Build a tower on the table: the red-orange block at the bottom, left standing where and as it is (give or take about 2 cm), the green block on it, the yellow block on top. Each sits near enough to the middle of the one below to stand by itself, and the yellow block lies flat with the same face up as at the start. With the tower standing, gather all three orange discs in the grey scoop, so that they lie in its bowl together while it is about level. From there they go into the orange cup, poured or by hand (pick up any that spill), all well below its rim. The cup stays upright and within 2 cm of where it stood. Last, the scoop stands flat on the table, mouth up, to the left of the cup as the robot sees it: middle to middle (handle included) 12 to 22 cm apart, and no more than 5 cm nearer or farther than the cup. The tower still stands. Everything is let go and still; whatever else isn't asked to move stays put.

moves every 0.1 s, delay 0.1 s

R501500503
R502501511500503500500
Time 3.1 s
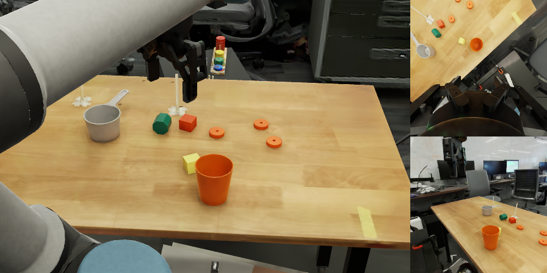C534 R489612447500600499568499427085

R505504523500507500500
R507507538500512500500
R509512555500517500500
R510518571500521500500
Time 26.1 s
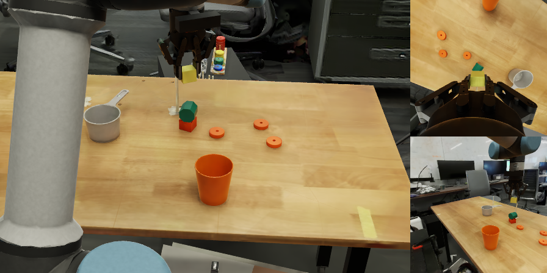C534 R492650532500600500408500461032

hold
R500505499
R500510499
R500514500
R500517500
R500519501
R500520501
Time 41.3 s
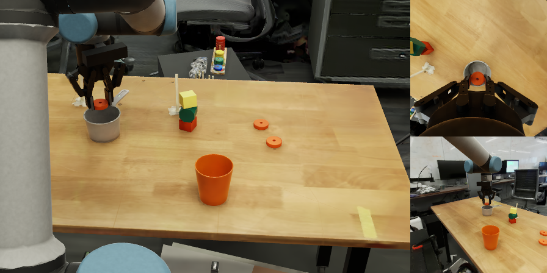C534 R442665523500600500416500446034

R502499500
R502499500
R502499500
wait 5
R499504500
R499509500
R500514500
R500519499
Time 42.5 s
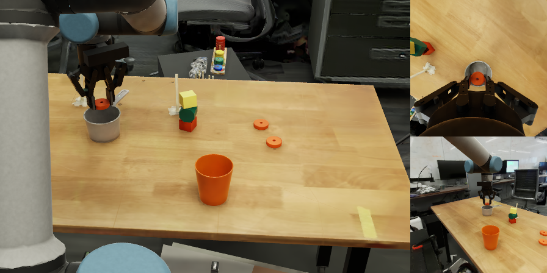C534 R443665523500600500416500446034

R500523499
R500525498
R500524498
R499522498
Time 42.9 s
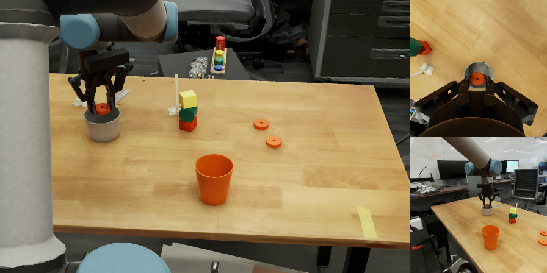C534 R443669523500600501416500446034

R499519499
R499516499
R499513499
R499510498
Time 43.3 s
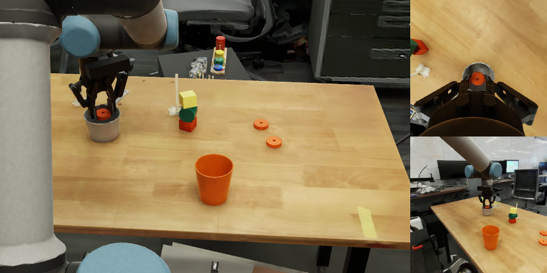C534 R443672523500600501416500446034

R500508498499500500514
R499507498499500500506
R499506498499500500506
R499506498499500500506
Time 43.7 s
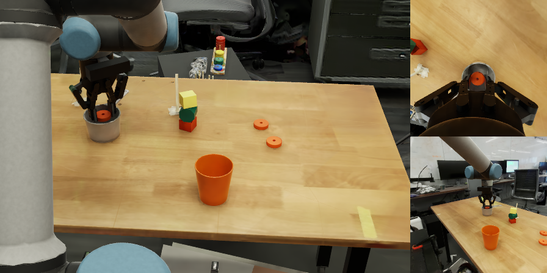C534 R443673523500600501416500446034

R500505498499500500506
R500504499
R500502499
hold
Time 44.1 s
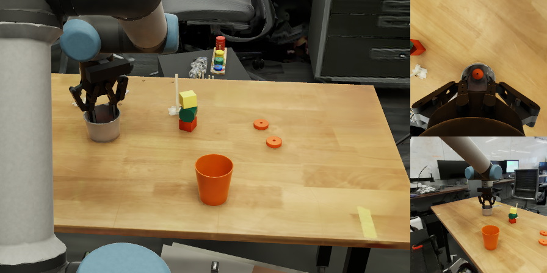C534 R443675523500600500416500446040

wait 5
R500495500
R500491500
R501480500500500500515
R502470501501501500515
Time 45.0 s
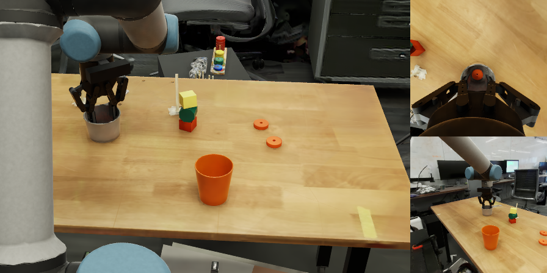C534 R443674523500600499416499446040

R519459504501503500515
R535451506501506500515
R552446508501509500506
R563443509501511500500
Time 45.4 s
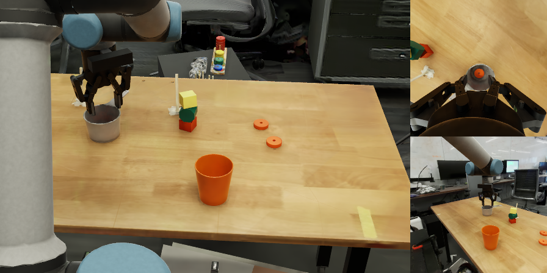C534 R446667523500600499415499448055

R570442509501512500500
R555454508501509500500
R557454507501509500500
R558454508501509500500
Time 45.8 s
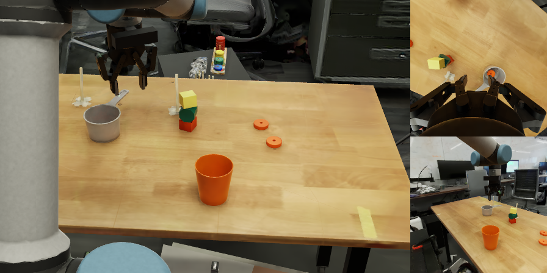C534 R461655525500600499410499456055

R564451508501510500500
R561453508501511500500
R556457507501512500500
R540468505501509500500
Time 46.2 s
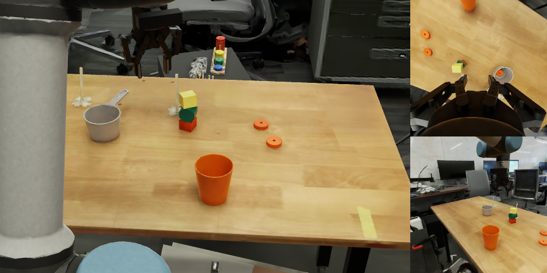C534 R475645527500600499407499463055

R526477504501507500500
R515485503501504500500
R508490502
R504493502
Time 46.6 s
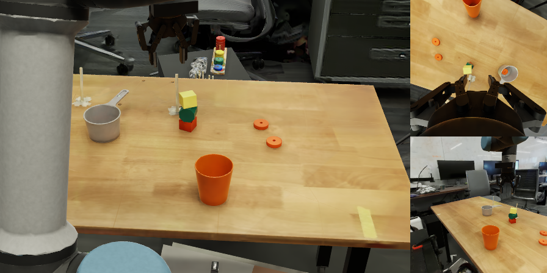C534 R482640527500600499405499469055

R502494502
R501495502
R501496501
R500498501
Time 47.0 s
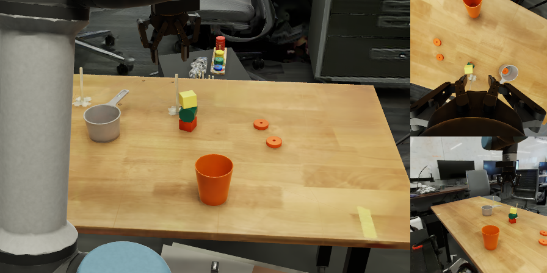C534 R483638528500600500405499470055

hold
hold
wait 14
R533523510
R608572524
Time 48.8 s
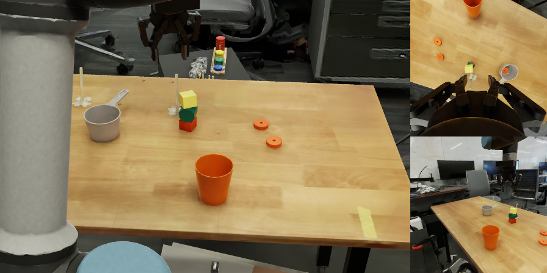C534 R483638528500600500405500470055

R606571524
R593560519
R637589512
R609570507
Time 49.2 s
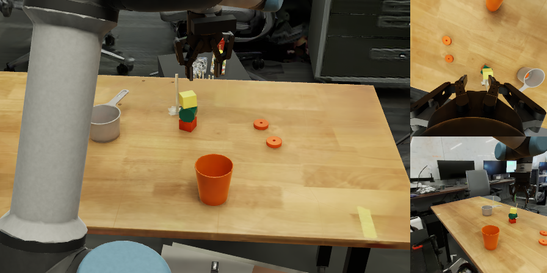C534 R504653533499600499405499469055

R589556504
R592559498
R566541497
R549530497
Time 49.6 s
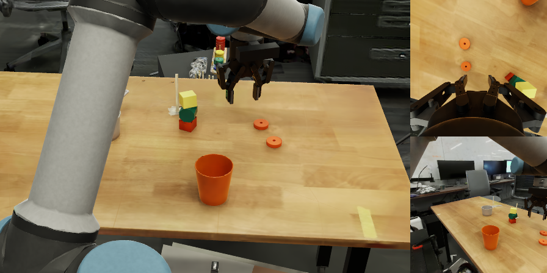C534 R527669535499600499405499469055

R531517498
R517508499
R510502500
R507500501
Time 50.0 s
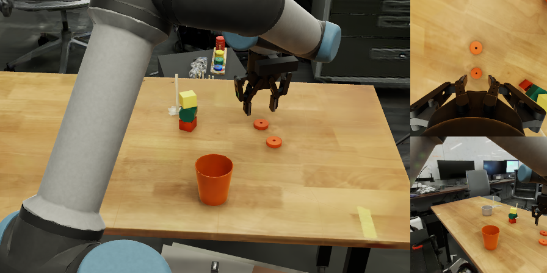C534 R536675534499600499405499469055

R505499501
R503498501
R501499501
hold
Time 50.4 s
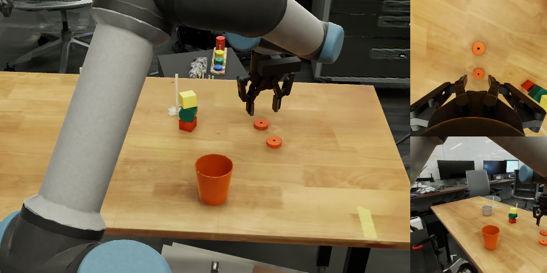C534 R537675534499600500405499470055

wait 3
R498504499
R498509499
R498513499
R498517499
R498519499
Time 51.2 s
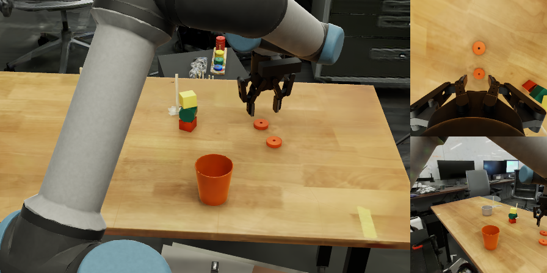C534 R537676535500600500405500470055

R498520499
R498519499
R498518499
R498515499
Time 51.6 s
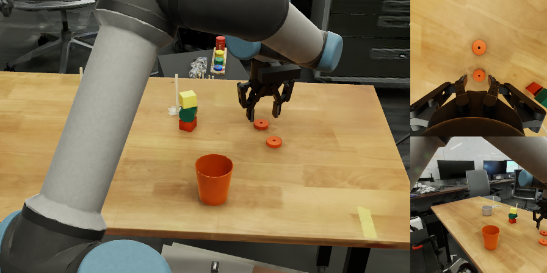C534 R538680535500600500405500470055

R498513499
R498510499
R498508499
R498505498
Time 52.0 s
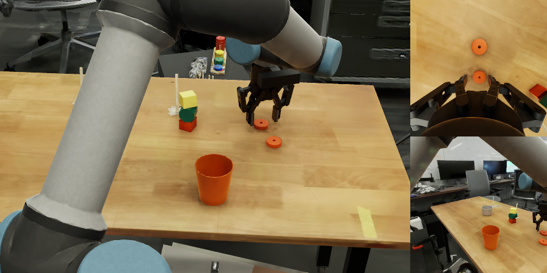C534 R538683535500600500405500470055

R498504498
R498503498500500500460
R498502499500500500460
R498501500500500500460
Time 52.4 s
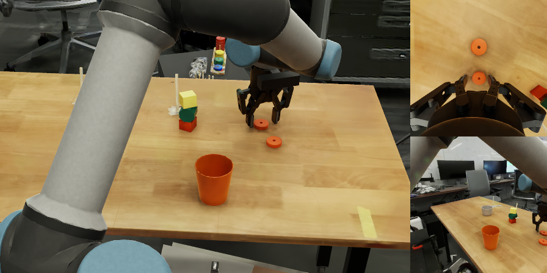C534 R537684534500600500405500470055

R499500500
R499499500500500500460
R500498500500500500466
R500498500500500500466
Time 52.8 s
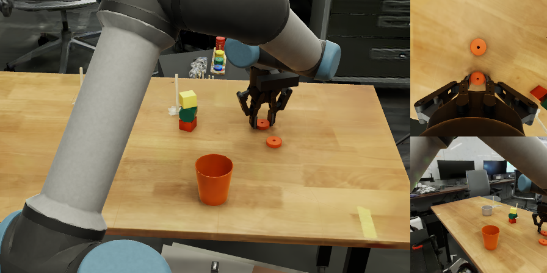C534 R537685534500600500405500470034

R500498500500500500466
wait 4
R500494500
R500489500
R500478500
R500466501
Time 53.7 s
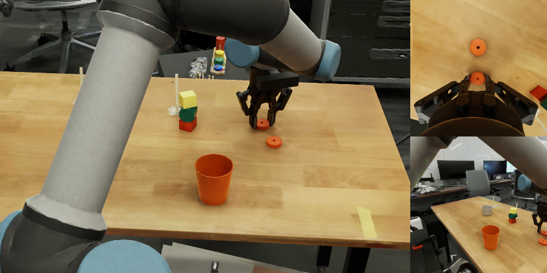C534 R537684534500600500405499470034

R485453500500501500490
R469444499500503499490
R452439497501505499490
R440437496501506499490
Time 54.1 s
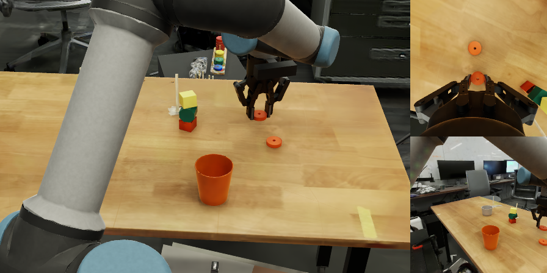C534 R534676534499600499404499471034

R432437494501507500490
R446452495501506500490
R444452494501506500490
R442452494500506500490
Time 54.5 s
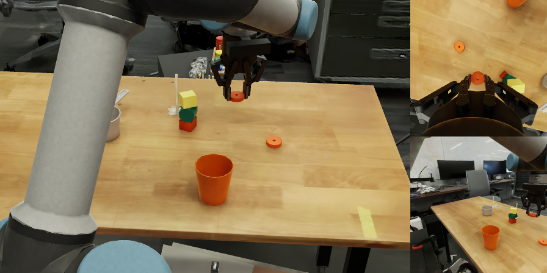C534 R519663532500600499403500476034

R436449493500506500490
R439451494500507500490
R444456494501507500490
R461467496501506500490
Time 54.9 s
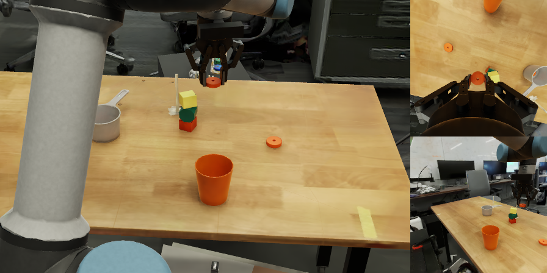C534 R505652531499600499402499481034

R475476498501504499490
R487484499
R494490500
R498492500
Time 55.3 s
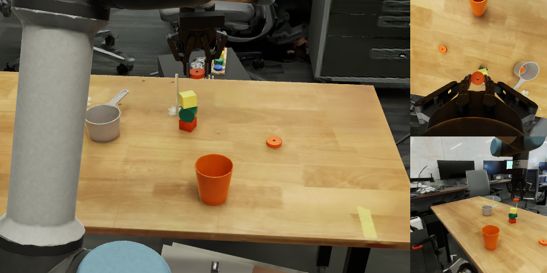C534 R497647529500600499401500485034

R499493501
R500494501
R500495501
R501497501
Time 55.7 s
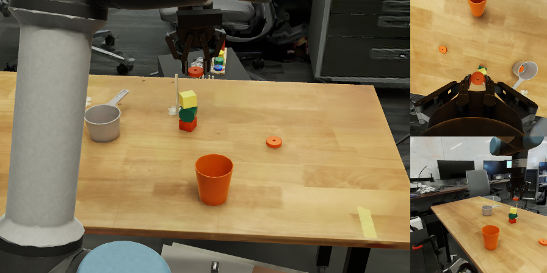C534 R497646529500600499401500485034

hold
hold
hold
hold
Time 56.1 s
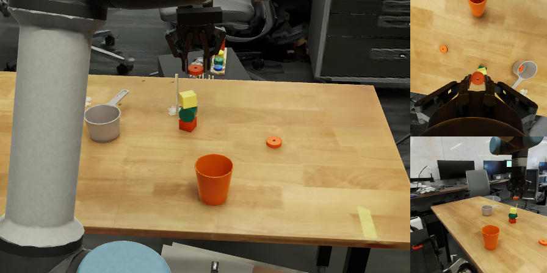C534 R497645530500600500401500485034

hold
R484507501
R443522502
R391540499
R398539498
R366550489
R397540488
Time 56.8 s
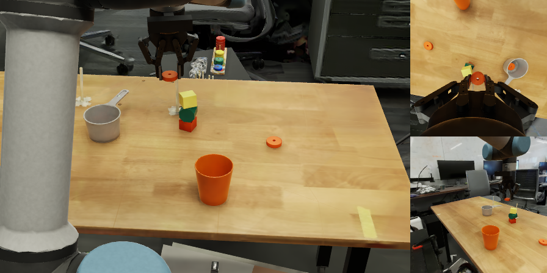C534 R479651530500600500401501485034

R385545479
R399540477
R423531480
R449522485
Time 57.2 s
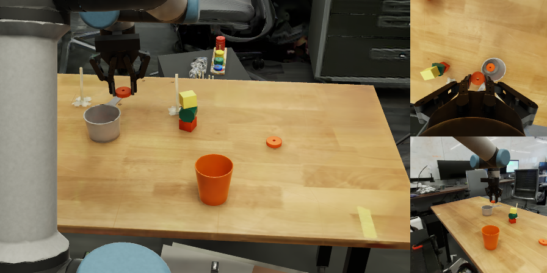C534 R452660526500600501401500485034

R472515490
R486510494
R494507496
R500504498
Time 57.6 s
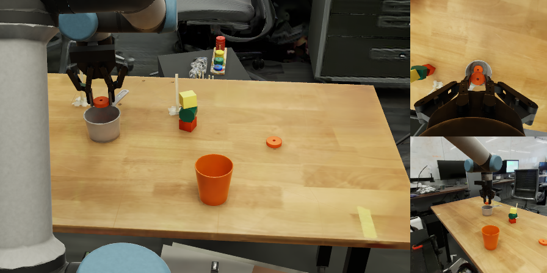C534 R442664523500600500401500485034

R503501500
R505499501
R505498502
R505498502
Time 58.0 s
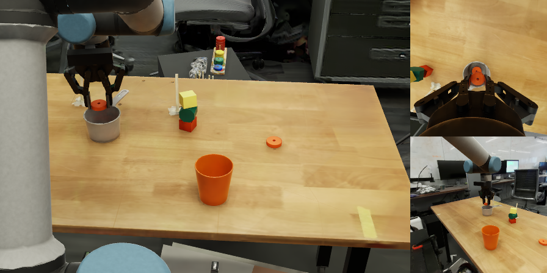C534 R441665522500600500401500485034

R504498502
R503498502
R501498501
R500498501
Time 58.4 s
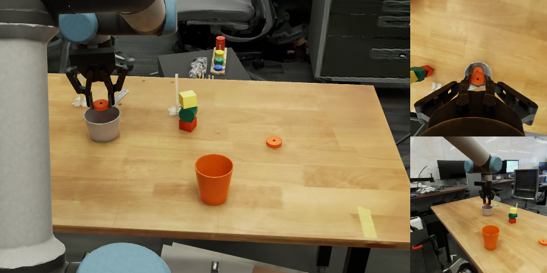C534 R443665523500600499401500485034

R499498501
R499498500
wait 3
R499504500
R499510500
R499515500
R499520499
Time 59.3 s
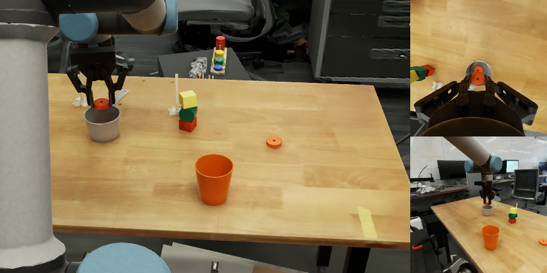C534 R443665523500600500401500485034

R499523499
R499524498
R499524498
R499522498
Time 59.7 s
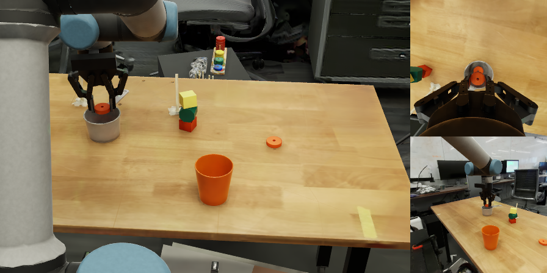C534 R443669524500600501401500485034

R499519498
R499516498
R499513497
R499511497
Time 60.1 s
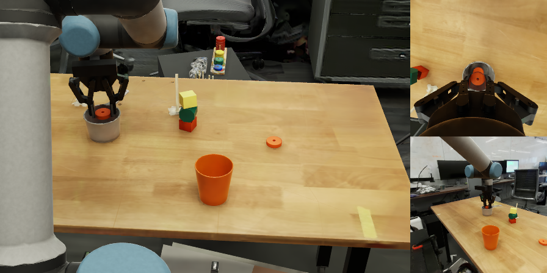C534 R443672524500600501401500485034

R499509497499500500514
R499507497499500500506
R499507497499500500506
R499506498499500500506
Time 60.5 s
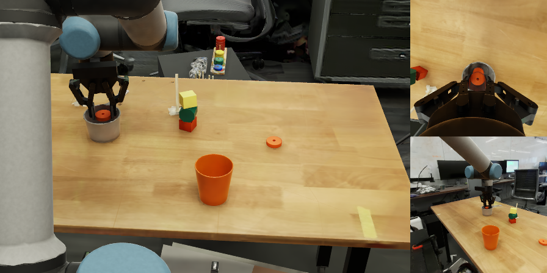C534 R443673524500600501401500485034

R499506498499500500506
R499504498
R499502499
hold
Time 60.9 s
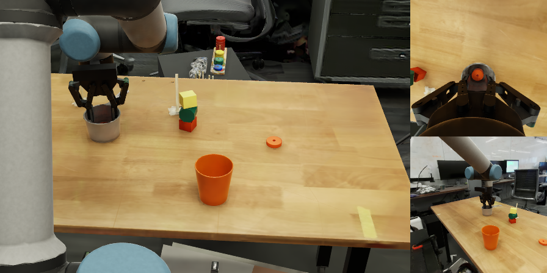C534 R443674523500600500401500485040

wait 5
R500494501
R500490501
R503479501501500501515
R505468501501501501515
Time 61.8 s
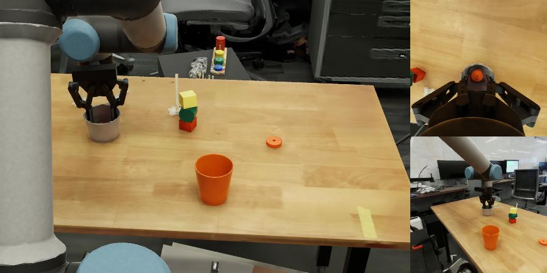C534 R442674523500600499401500485040

R523457499501503500515
R541449498501505500515
R557444497501507500506
R569442496501509500500
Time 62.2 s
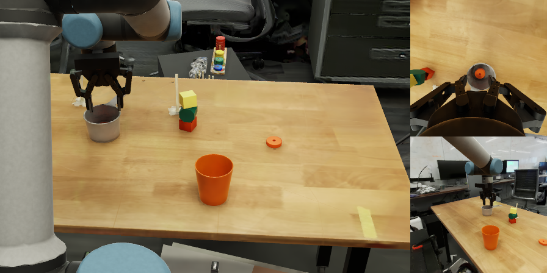C534 R446666522500600499401500487055

R556454497501507500500
R559454496501508500500
R561453496501508500500
R559455496501509500500
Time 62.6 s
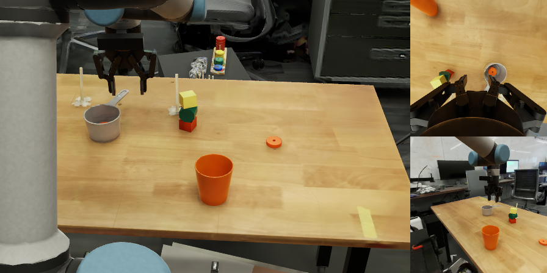C534 R461655521500600499400500493055

R556458497501509500500
R541468498501507500500
R528478499501505500500
R516486500501503500500
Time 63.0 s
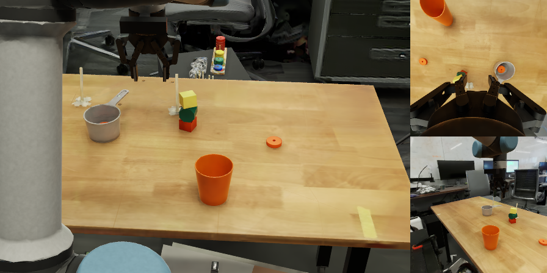C534 R473646520500600499400500500055

R509491500
R505494501
R504495501
R503496501
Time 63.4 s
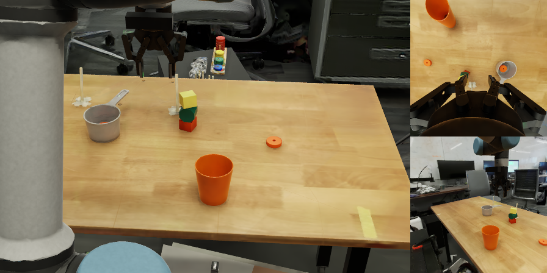C534 R476644520500600499400500502055

R502497501
R501498501
hold
hold
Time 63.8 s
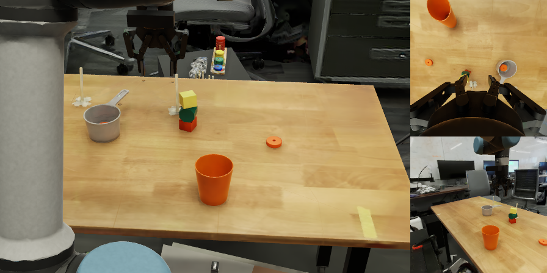C534 R476643521500600500400500502055

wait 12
R514508502
R553526506
R606550507
R600547506
R639565498
